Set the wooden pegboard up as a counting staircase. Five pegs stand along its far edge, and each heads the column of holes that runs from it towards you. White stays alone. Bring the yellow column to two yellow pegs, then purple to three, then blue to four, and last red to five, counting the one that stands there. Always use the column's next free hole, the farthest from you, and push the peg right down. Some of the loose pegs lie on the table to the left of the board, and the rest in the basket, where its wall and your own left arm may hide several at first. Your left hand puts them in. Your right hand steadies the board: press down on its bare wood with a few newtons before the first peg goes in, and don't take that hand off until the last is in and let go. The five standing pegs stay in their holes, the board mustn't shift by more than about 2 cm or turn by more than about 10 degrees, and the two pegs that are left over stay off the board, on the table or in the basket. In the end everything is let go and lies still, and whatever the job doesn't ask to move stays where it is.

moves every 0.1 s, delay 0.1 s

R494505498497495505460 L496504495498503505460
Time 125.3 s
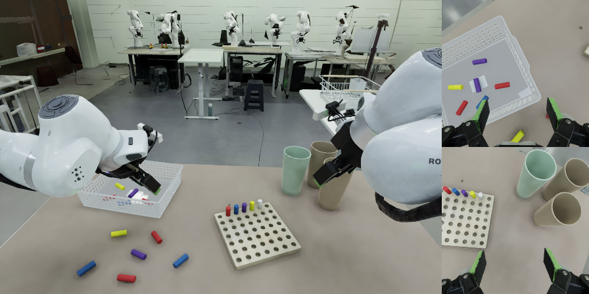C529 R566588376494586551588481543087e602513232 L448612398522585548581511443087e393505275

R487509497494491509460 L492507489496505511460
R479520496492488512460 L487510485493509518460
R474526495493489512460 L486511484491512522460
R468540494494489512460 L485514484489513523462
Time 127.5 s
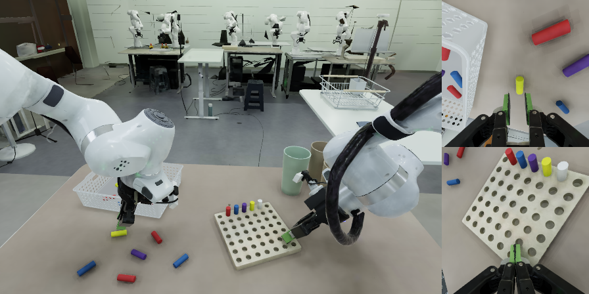C529 R543634369436577508554537576000e605506280 L432630378460591506521516404025e403506289

R499504501
R499505501
R499505501
R499506500
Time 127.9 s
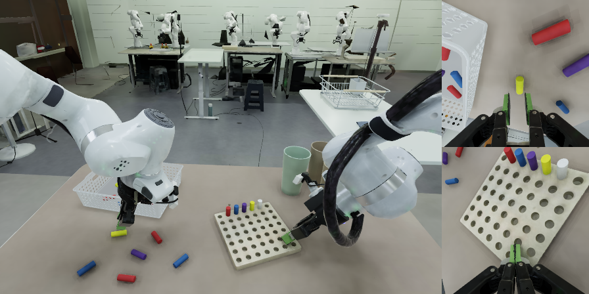C529 R543635369436576508553537576000e604506281 L432630378460591506521516404025e403506289

R500508500
R500500500500500500500
R500500500
hold
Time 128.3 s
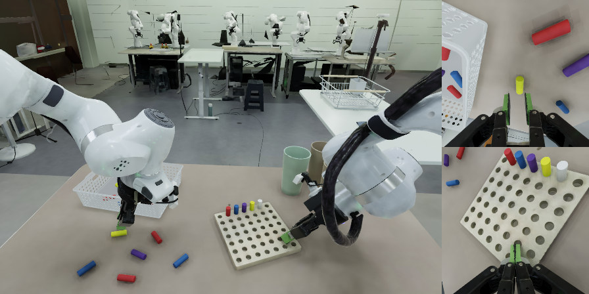C529 R542635370435576508553537576000e603506281 L432630378460591506521516404025e403506289

hold
hold
R499501500
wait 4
L499509500
L498517499500502500500
L498522501
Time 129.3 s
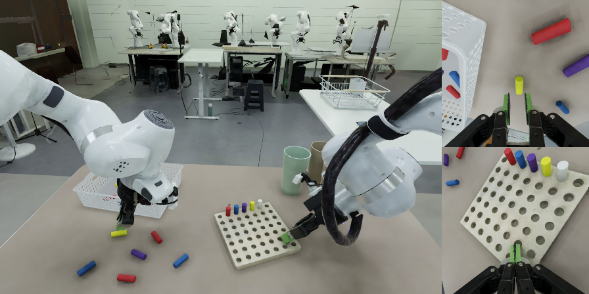C529 R542635370435576508553537576000e603506281 L431631378460591506521516403025e403506290

L497520502
L498512503
L499508501
L501503501500500500474
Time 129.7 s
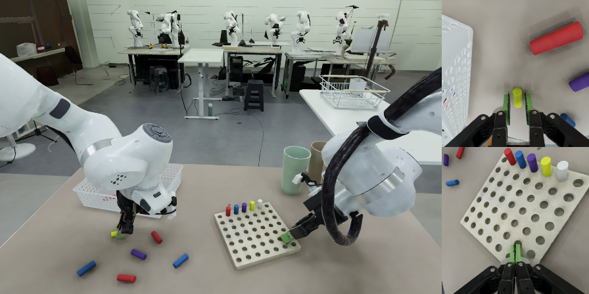C529 R542635370435576508553537576000e603506281 L430638378460591507519516403025e404507293

L500502501500500500474
L501502501500500500478
L501501501500500500488
L501501501500500500488
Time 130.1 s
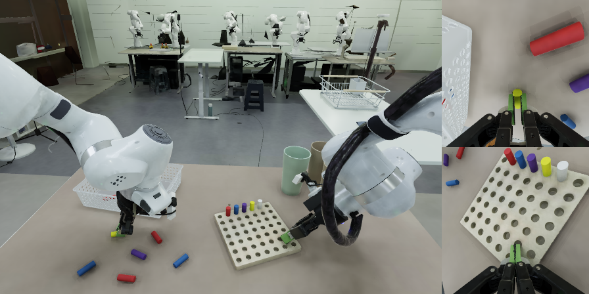C529 R542635370435576508553537576000e603506281 L430638378460591507519516403012e404507293

L501501501500500499488
hold
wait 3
L505495500505497499490
L509489500510495498490
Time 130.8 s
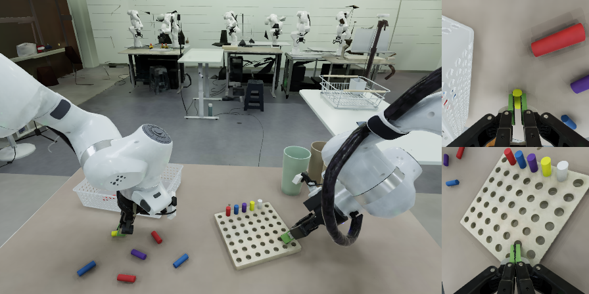C529 R542635370435576508553537576000e603506281 L431638379461592508521517404012e403507293

L522482501518493495490
L530479501523490492490
L545481503524490489490
L552484504523491489490
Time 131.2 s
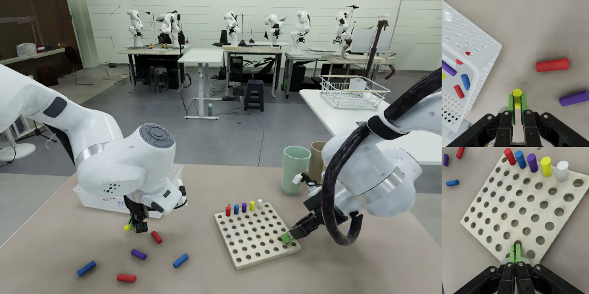C529 R542635370435576508553537576000e603506281 L442632379468591527536538415012e402505285

L558486507522491487490
L557488507521491485490
L558491509519492482490
L558492509518493481490
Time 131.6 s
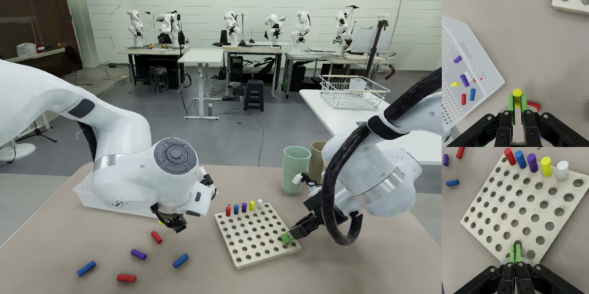C529 R542635370435576508553537576000e603506281 L467626381483584551557551435012e405506284

L559493510517494480490
L559494511517494480490
L560496512516495479490
L561496513516496477490
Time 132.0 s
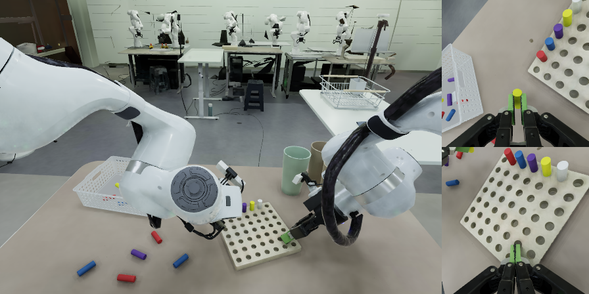C529 R542635370435576508553537576000e603506281 L492624384501573568577543453012e410508293

L560498514515498476490
L560500515514499476490
L552504515512499476490
L543505516512500475490
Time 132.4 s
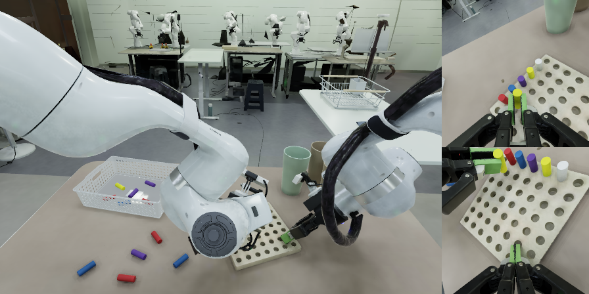C529 R542635370435576508553537576000e603506281 L516625389521555581590521462012e419514306

L526505514509501480490
L516505511507501485490
L507500507504501492490
L504497503502501497490
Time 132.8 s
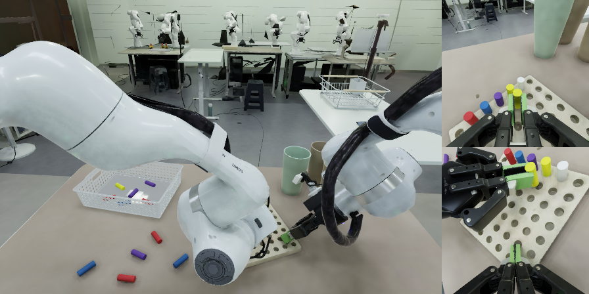C529 R542635370435576508553537576000e603506281 L526629393533539586593501463012e425520314

L502495501
L501494501
L500495501
L500495500
